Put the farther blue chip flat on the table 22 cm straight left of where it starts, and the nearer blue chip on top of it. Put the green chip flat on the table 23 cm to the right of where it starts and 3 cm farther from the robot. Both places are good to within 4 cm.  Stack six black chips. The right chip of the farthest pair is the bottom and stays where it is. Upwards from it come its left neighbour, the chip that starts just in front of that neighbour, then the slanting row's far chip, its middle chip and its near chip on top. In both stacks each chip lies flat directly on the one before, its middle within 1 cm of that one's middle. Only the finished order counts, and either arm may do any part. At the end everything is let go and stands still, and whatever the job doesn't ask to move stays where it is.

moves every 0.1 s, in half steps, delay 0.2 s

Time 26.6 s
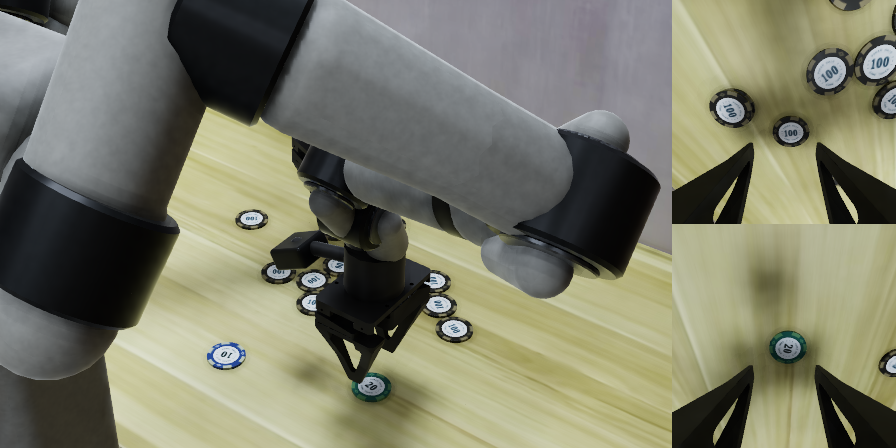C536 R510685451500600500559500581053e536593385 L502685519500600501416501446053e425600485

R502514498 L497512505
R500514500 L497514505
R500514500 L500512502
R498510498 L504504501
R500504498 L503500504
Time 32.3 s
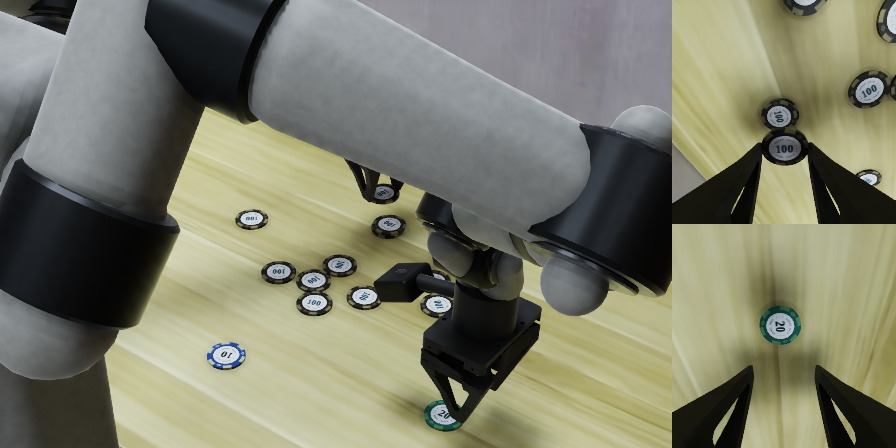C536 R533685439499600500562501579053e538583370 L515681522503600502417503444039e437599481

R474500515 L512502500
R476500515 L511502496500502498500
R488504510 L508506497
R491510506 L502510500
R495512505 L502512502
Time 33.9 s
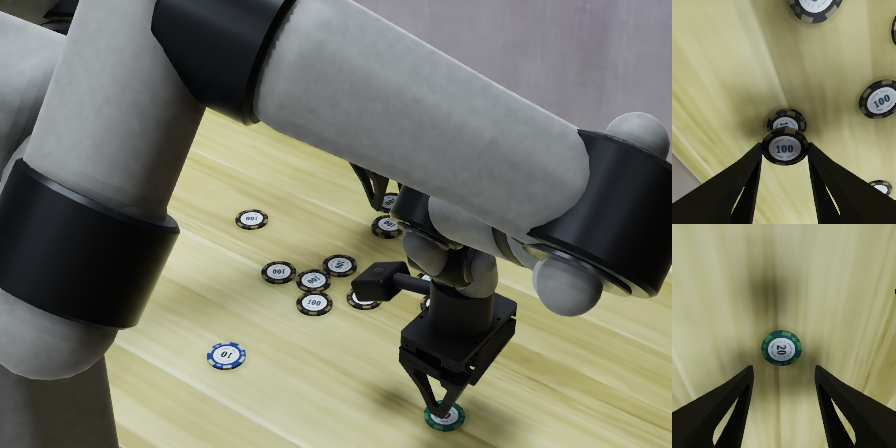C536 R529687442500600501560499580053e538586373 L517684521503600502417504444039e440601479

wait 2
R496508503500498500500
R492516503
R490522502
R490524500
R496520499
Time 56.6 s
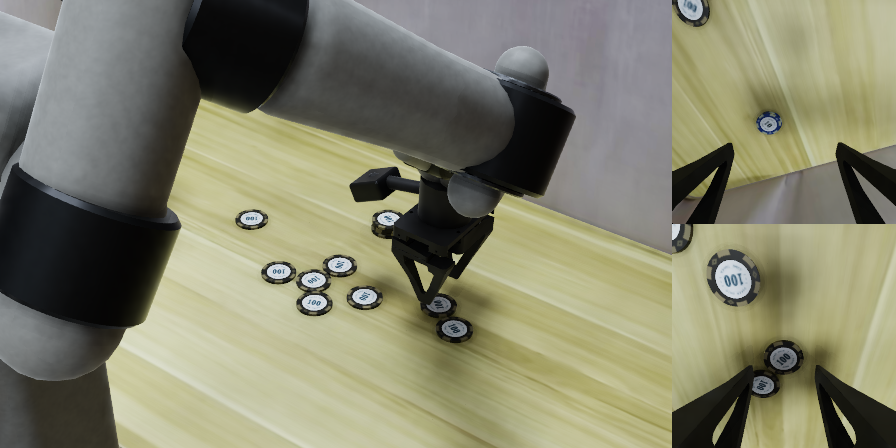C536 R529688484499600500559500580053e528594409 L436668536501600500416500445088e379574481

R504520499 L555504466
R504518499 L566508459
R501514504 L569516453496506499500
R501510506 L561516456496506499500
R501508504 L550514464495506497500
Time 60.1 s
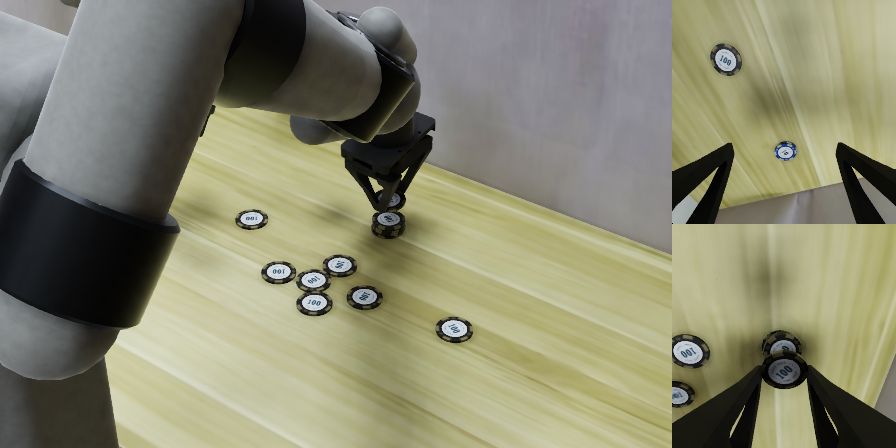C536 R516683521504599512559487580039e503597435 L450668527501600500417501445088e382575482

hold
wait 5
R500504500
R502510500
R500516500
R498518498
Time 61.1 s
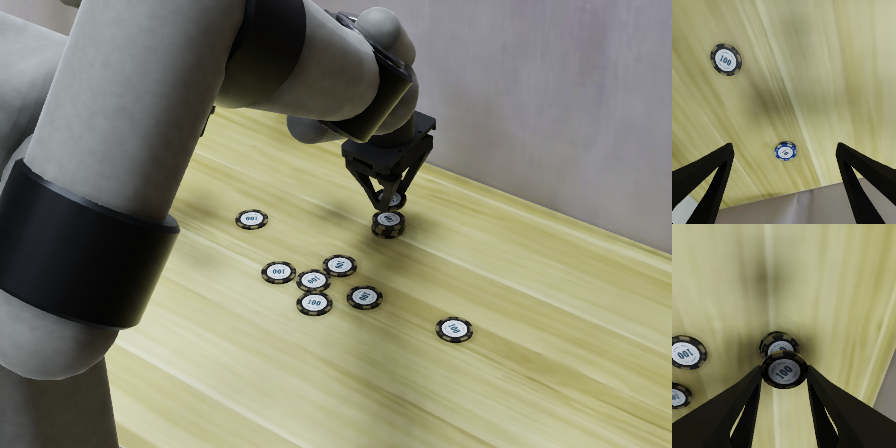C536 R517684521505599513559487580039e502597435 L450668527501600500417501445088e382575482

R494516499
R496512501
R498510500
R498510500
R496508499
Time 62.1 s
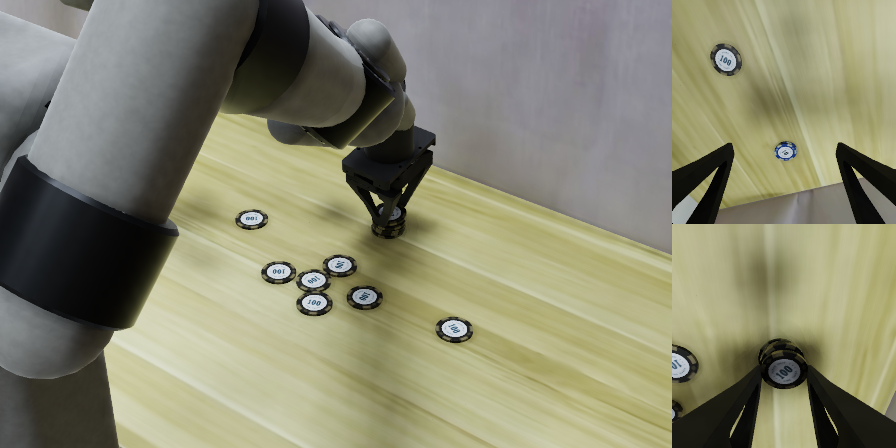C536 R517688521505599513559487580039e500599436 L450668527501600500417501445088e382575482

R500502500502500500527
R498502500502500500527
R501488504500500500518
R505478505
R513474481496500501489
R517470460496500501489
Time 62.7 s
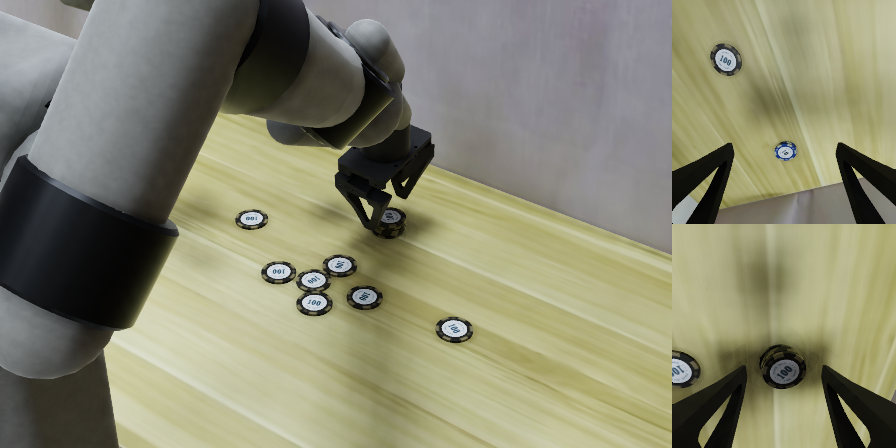C536 R515688522504599513559487580065e502599435 L450668527501600500417501445088e382575482

R536478439494502499494
R551490424494504499500
R547496426494504499500
R540498430
R534496429496502499500
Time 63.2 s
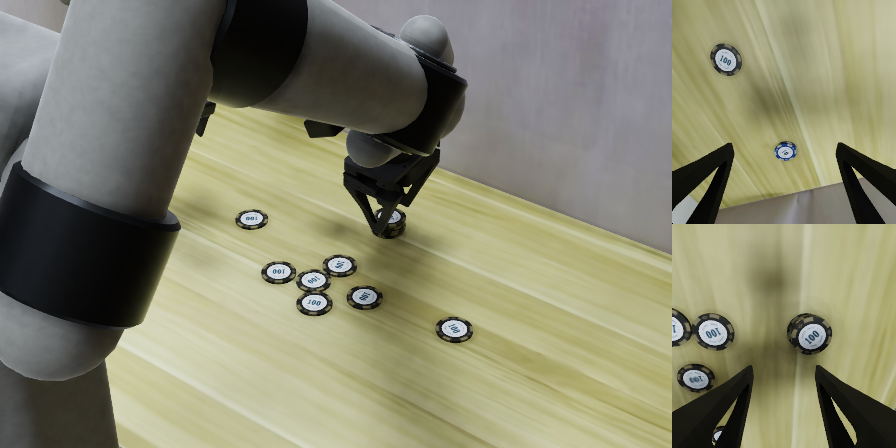C536 R518684509500600509558492581053e515596425 L450668527501600500417501445088e382575482

R533500425
R539502424494502499500
R537504422494502499500
R533504425
R531506427496502499500
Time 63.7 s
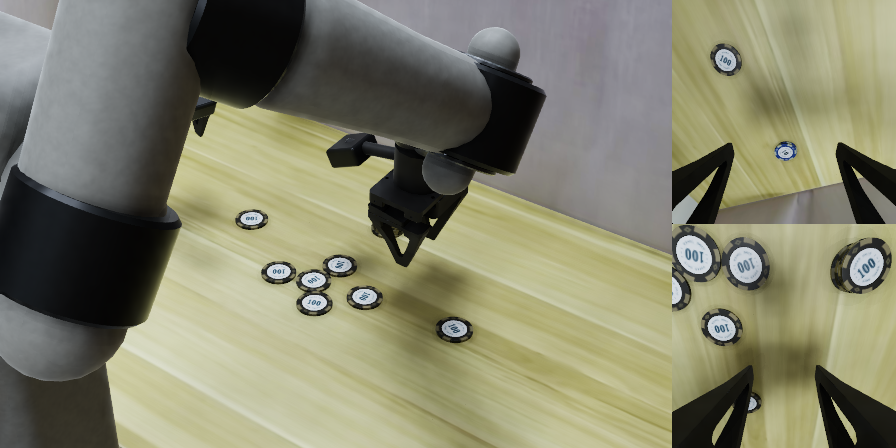C536 R524684493500600506558495581053e526593413 L450668527501600500417501445088e382575482

R530508431494502499500
R524506443494502501500
R517504458
R510504468498500500500
R507506470496500501500
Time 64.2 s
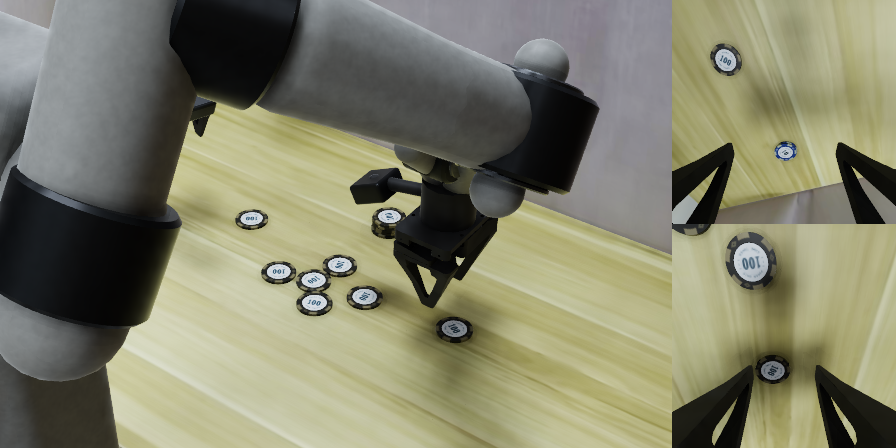C536 R530685479500600503559497581053e531590403 L450668527501600500417501445088e382575482

R505506473
R506504477496500503500
R503504481
R502506487
R498510490
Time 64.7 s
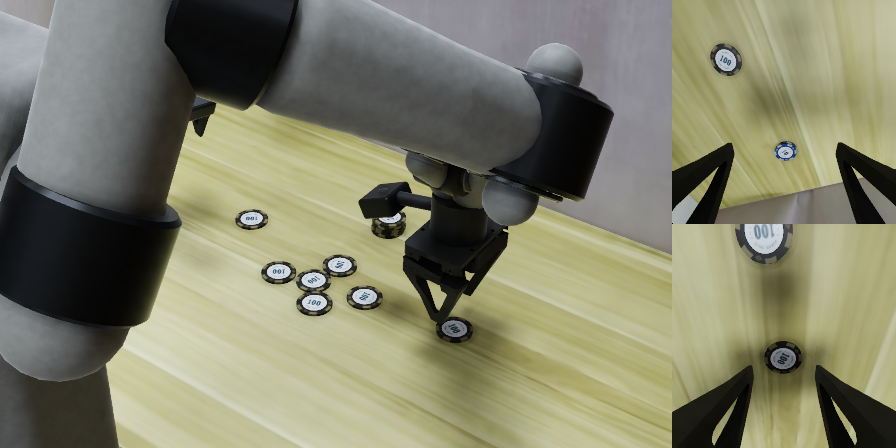C536 R532686475500600502559499581053e532590401 L450668527501600500417501445088e382575482

R498514490
R499516492
R502516491
R500512490
R499506494
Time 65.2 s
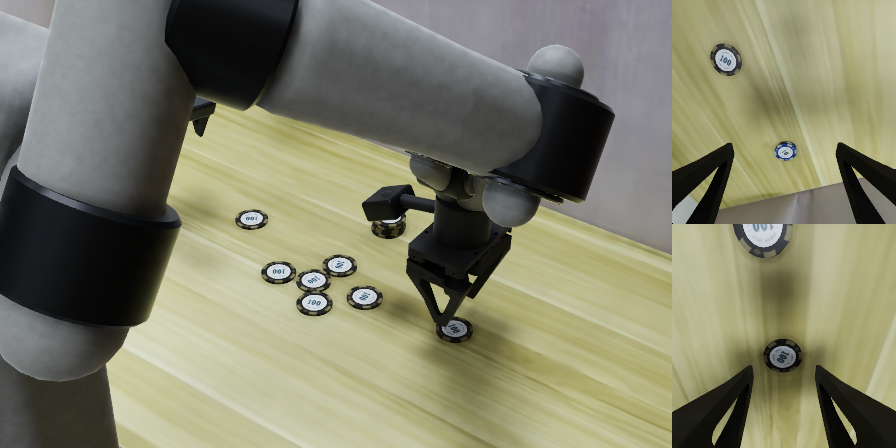C536 R533688474500600501559499581053e533590400 L450668527501600500417501445088e382575482

R499504494
R499504494
R499504494
R497504494
R497502496
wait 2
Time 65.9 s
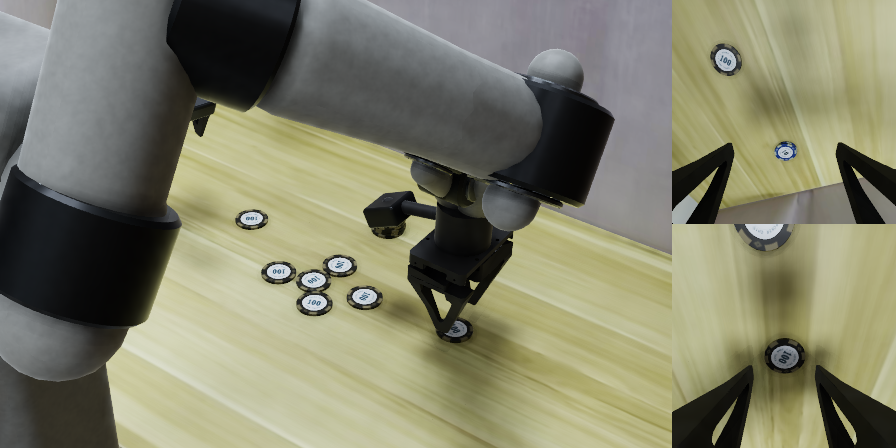C536 R533688474500600501559499581053e532591400 L450668527501600500417501445088e382575482

R500508500
R500514502
R502518502
R501518504
R499514506
R499512504
R501508504
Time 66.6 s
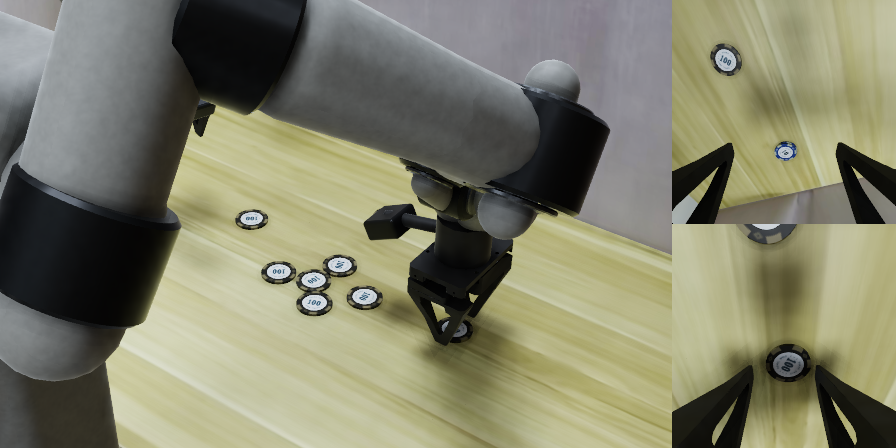C536 R532693473499600500559500581053e532592401 L450668527501600500417501445088e382575482

R501506506
R501504506500500498479
R501504504500500498479
R498498502502500500489
R498496502502500500495
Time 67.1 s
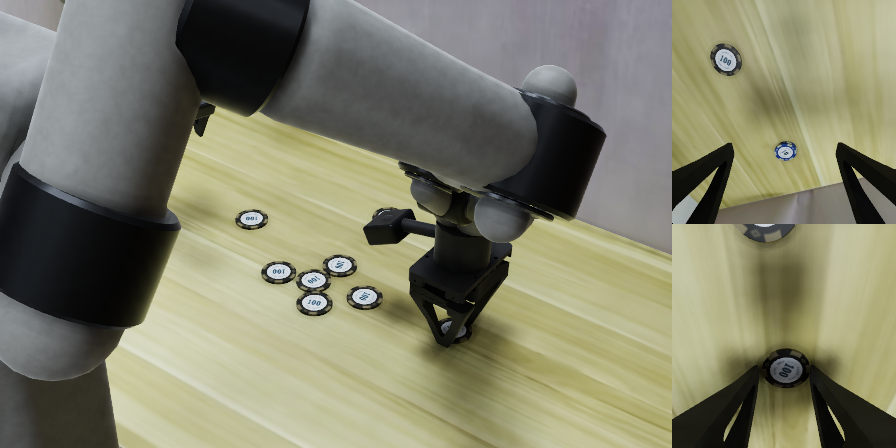C536 R533693473500600500559500581039e532593401 L450668527501600500417501445088e382575482

R500498502502500498495
R498498502500500500495
R498486502500500500504
R500476500
R494456513502500500500
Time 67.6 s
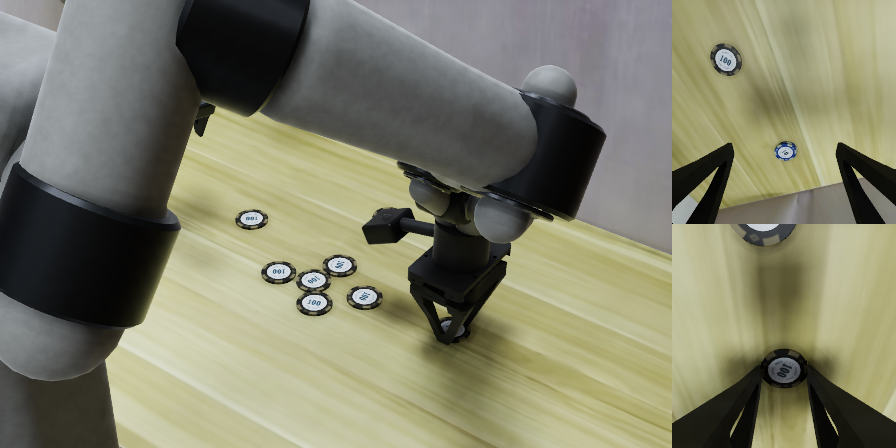C536 R532693474500600501559499581039e532593401 L450668527501600500417501445088e382575482

R500440520504502497500
R495442542506502497500
R486454555
R481460562504502497500
R473464576506498497500
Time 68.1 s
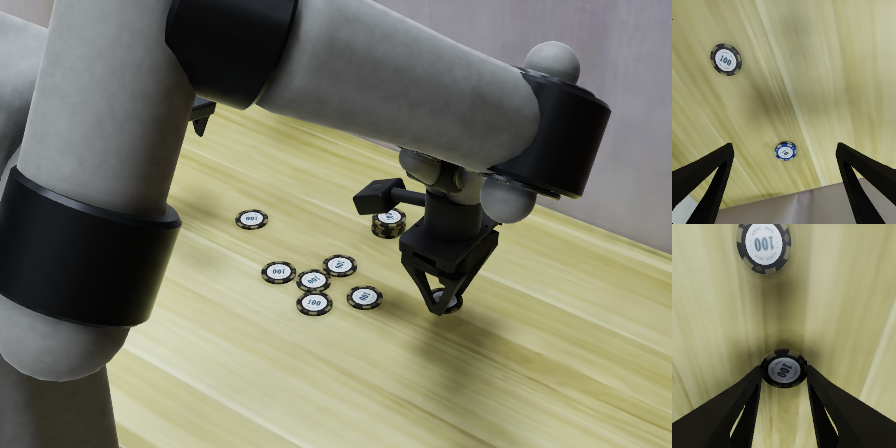C536 R530685478500600502559498580039e531590404 L450668527501600500417501445088e382575482

R477472575506500497500
R479478573
R482484548
R479488551504500499500
R481490560
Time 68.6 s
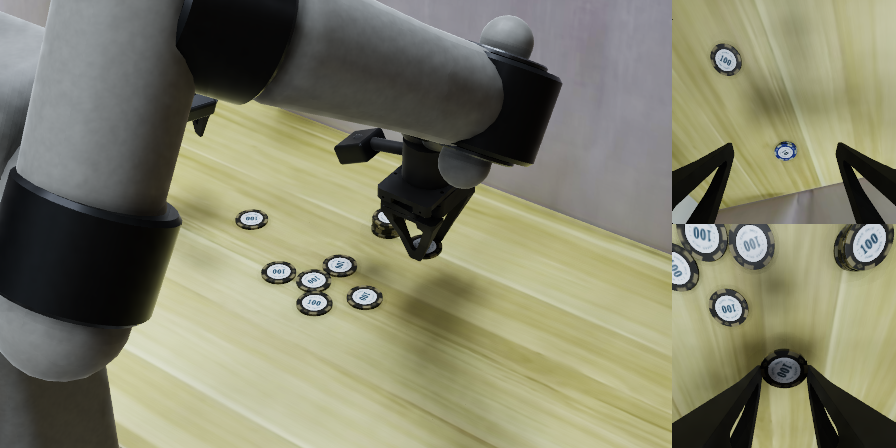C536 R524679495502600506559494581039e525591414 L450668527501600500417501445088e382575482

R475488576506500499500
R471492550
R470500546
R481504550502500502500
R479502553
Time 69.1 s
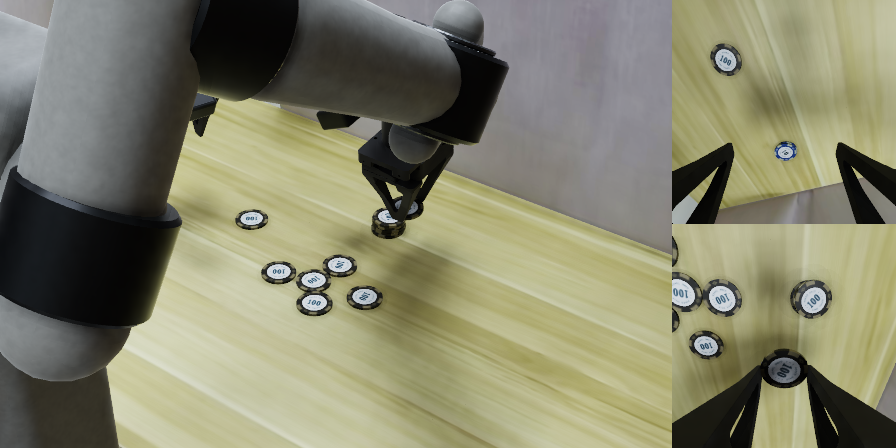C536 R521677509504599510559490580039e517592424 L450668527501600500417501445088e382575482

R469500544
R474502535502498502500
R485504527
R489506520502500500500
R489504518
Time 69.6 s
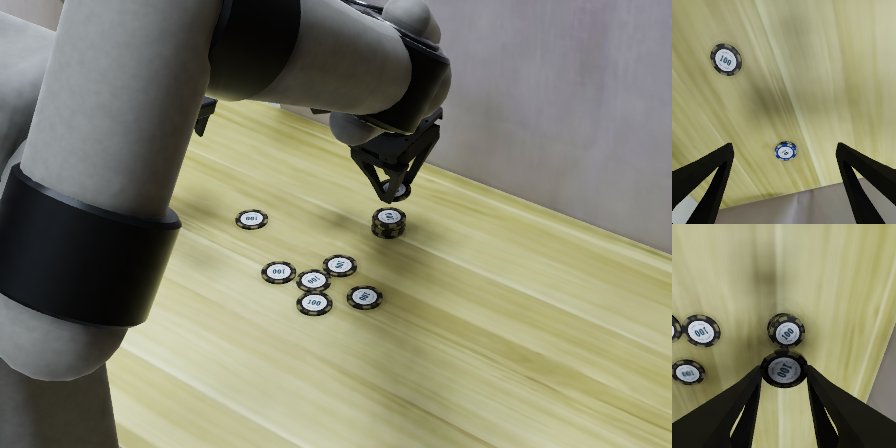C536 R518678519505599512558487580039e508594431 L450668527501600500417501445088e382575482

R488502514
R491504508
R496508503
R500510502
R500510502
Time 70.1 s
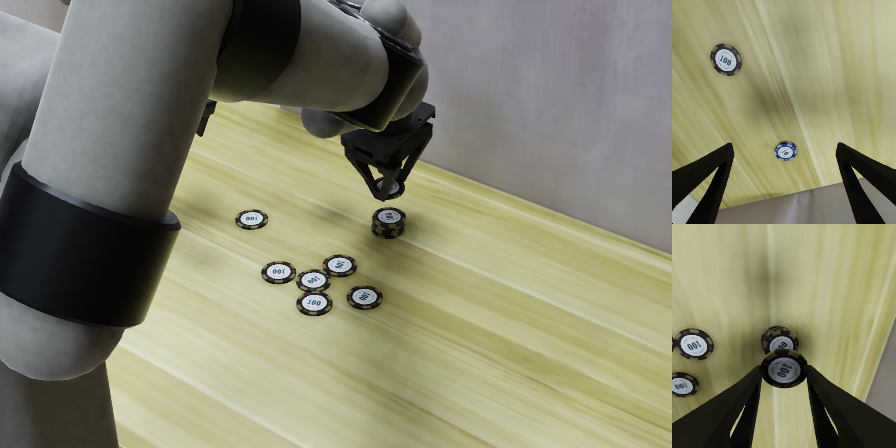C536 R516680521505599513558487580039e504595434 L450668527501600500417501445088e382575482

R496508503
R494504503
R498500502
R501498504
R499498504
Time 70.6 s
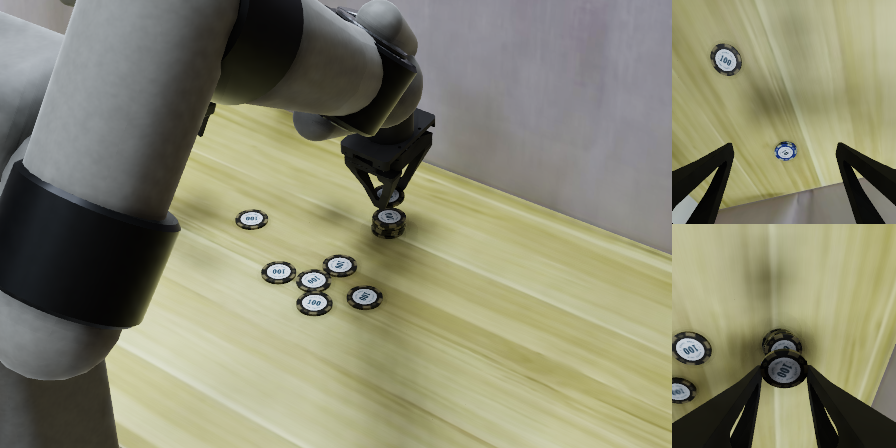C536 R516682521505599512558487580039e503596435 L450668527501600500417501445088e382575482

Re506504497
R498498502e506504497
R496498499
hold
hold
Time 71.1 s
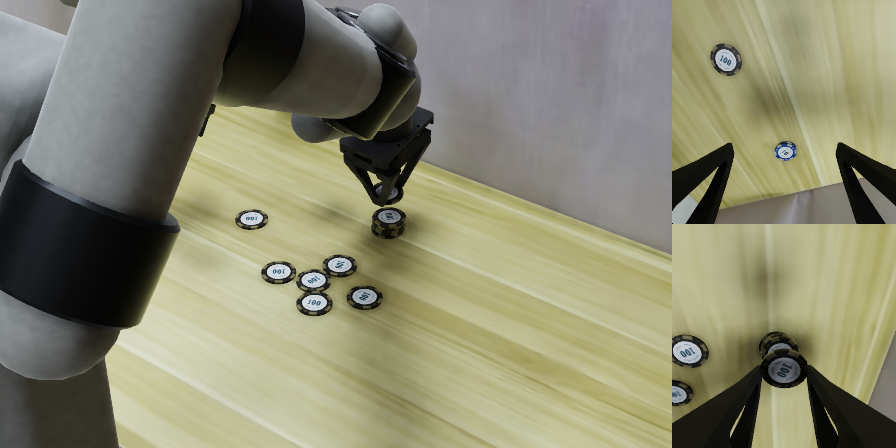C536 R516682522504599513558487580039e503596435 L450668527501600500417501445088e382575482

hold
hold
hold
hold
hold
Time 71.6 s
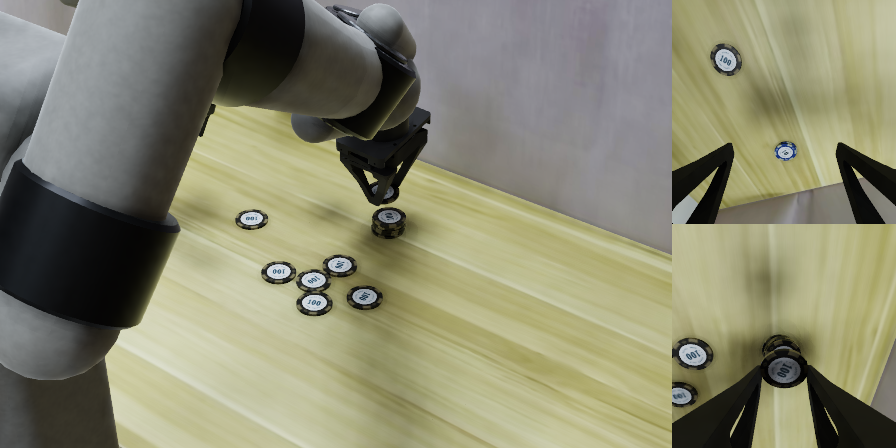C536 R515681522504599513558487580039e503597434 L450668527501600500417501445088e382575482

hold
R508506497502502500500
R511512494
R513518494
R509522494
R504520497
R502518500
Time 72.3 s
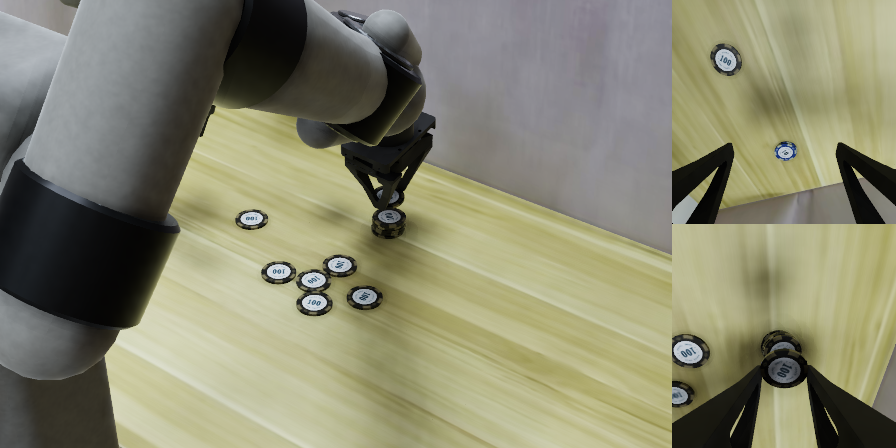C536 R517684521504599513559487580039e504598434 L450668527501600500417501445088e382575482

R498514502
R494512503
R489506508
R491506508
R495504505
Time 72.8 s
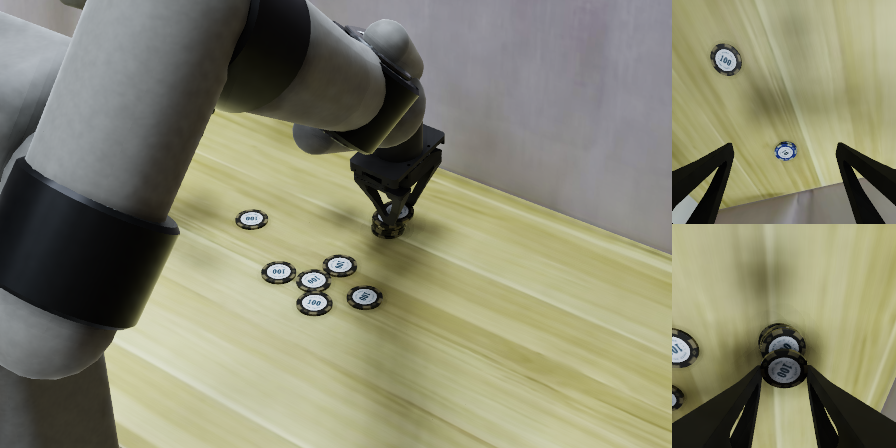C536 R519687520505599513559487579039e504599434 L450668527501600500417501445088e382575482

R494506503
R494504503
R494504503
R494502503502498502528
R494504503502498502528
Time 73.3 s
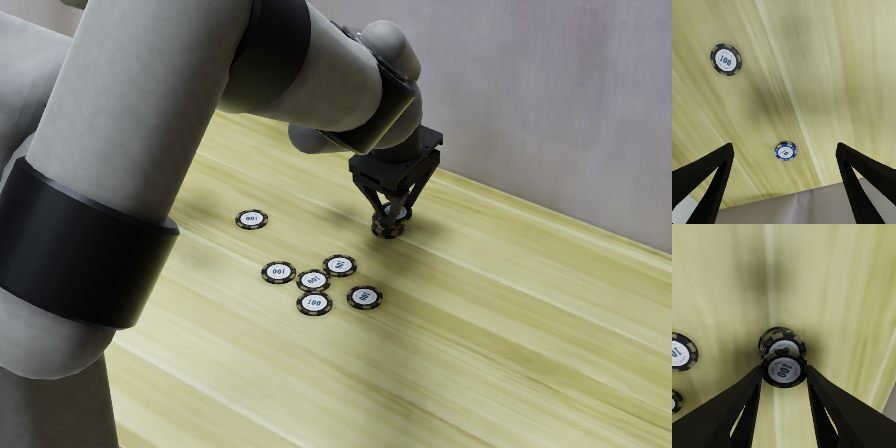C536 R519687520505599513559487579039e503599434 L450668527501600500417501445089e382575482

R499492504500500500518
R499480508
R498458500500500500525
R497440492500500500525
R493420473502498498513
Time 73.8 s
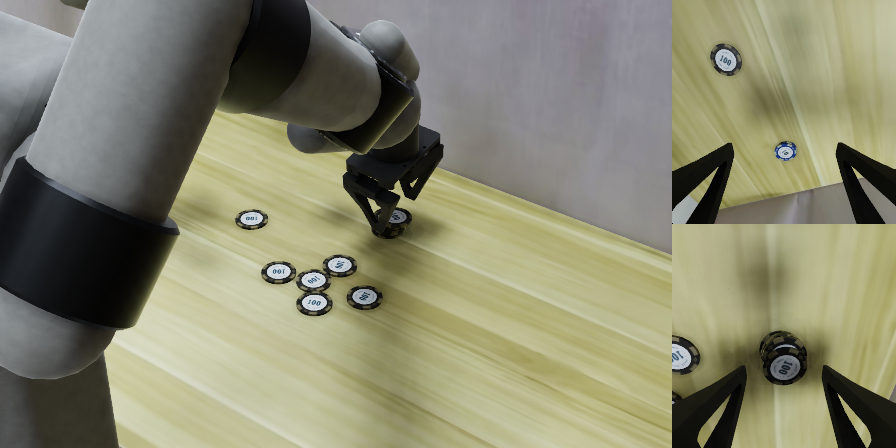C536 R516685520503599513560488579076e505597433 L450668527501600500417501445089e382575482

R502420445
R511420447
R517416462
R513448481
R504484491
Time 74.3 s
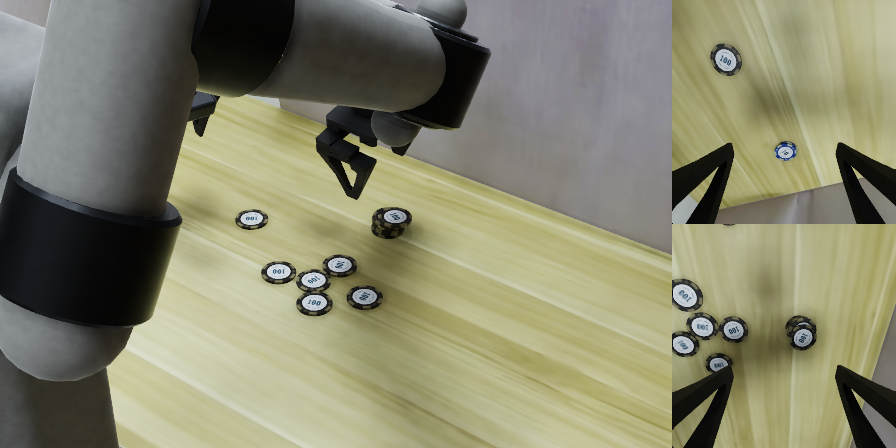C536 R513665512503599515559486580089e516589425 L450668527501600500417501445089e382575482

R502502491
R501506492
R501504492
R501504492
R501504494
R503502495
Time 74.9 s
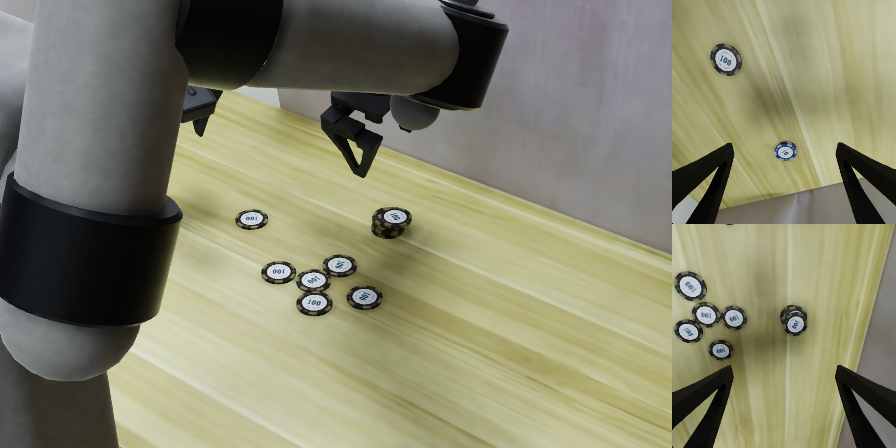C536 R514662512504599515558485580089e518585423 L450668527501600500417501445089e382575482

hold
hold
hold
hold
hold
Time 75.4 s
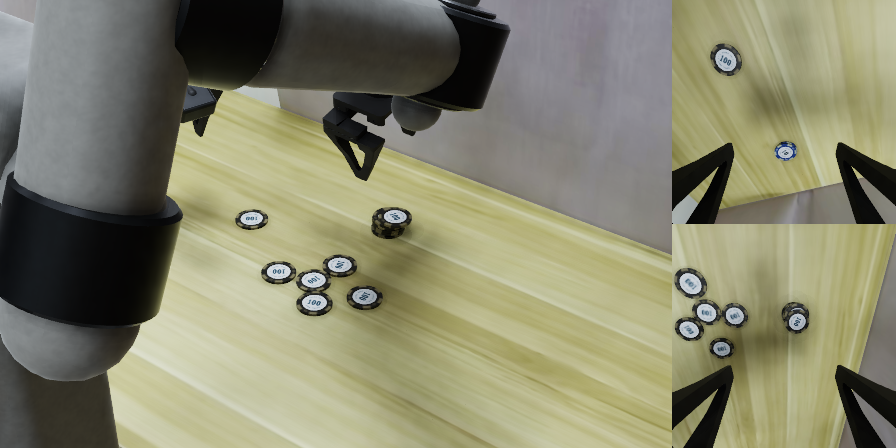C536 R514662512504599515559485580089e518585423 L450668527501600500417501445089e382575482

hold
hold
hold
hold
hold
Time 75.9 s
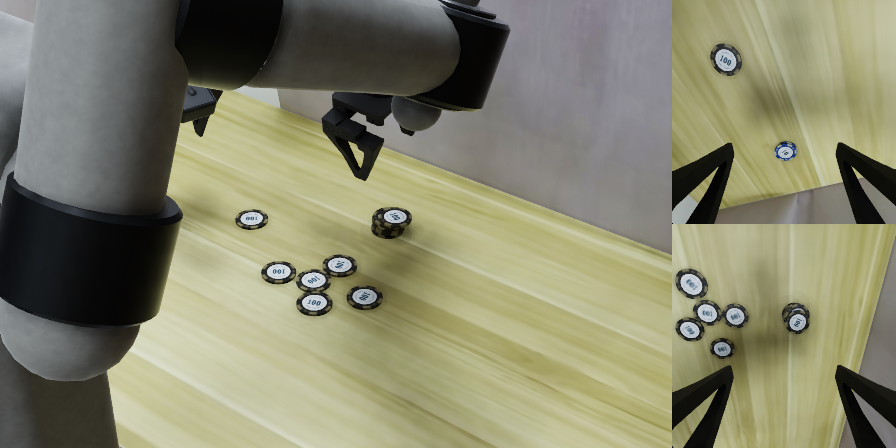C536 R514662512504599515559485580089e518585423 L450668527501600500417501445089e382575482

hold
hold
hold
hold
hold
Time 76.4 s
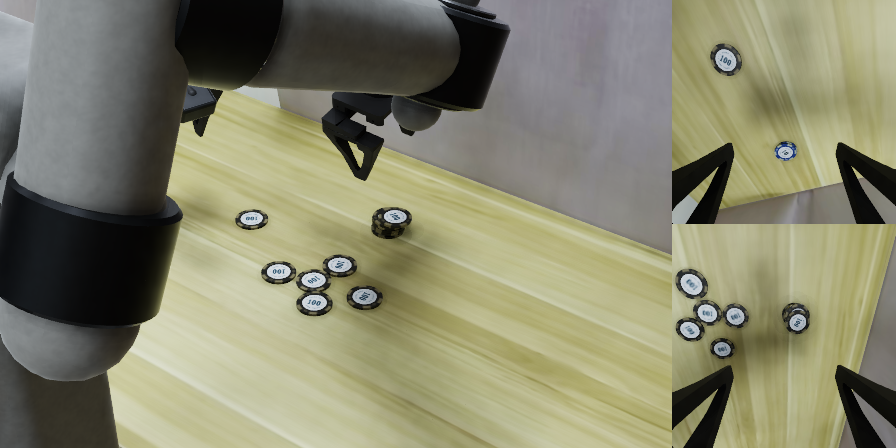C536 R514662512504599515559485580089e518585423 L450668527501600500417501445089e382575482

done
